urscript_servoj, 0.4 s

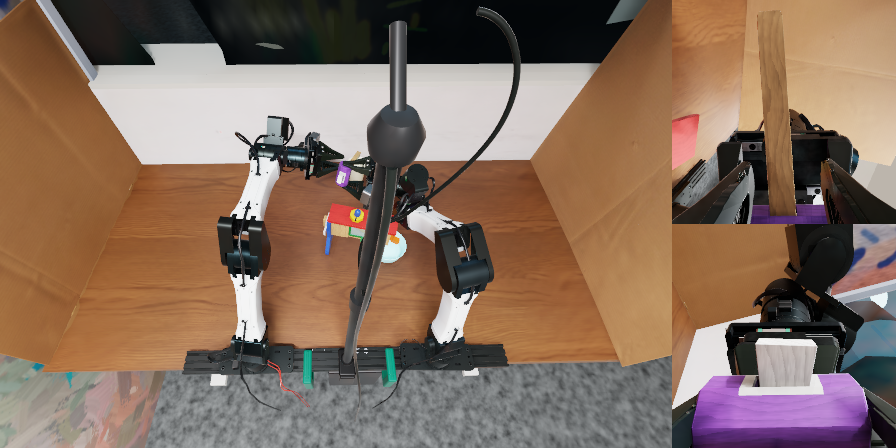R joints 14 106 67 60 -66 -58, 409 0 332, 16 98 14, 17 -17 97, 64. L joints -9 121 119 -42 75 -57, 459 16 329, 4 -98 -19, 18 -18 97, 30. Camera -184 42 995, 55 -2 -84, -2 -100 1
servoj([0.2468, 1.8490, 1.1680, 1.0522, -1.1525, -1.0165]) # right
rq_move(75) # right
servoj([-0.1586, 2.1135, 2.0771, -0.7382, 1.3153, -1.0029]) # left
rq_move(169) # left

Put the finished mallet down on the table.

rq_move(116) # right
servoj([-0.1589, 2.1128, 2.0623, -0.7262, 1.3108, -1.0115]) # left
rq_move(167) # left
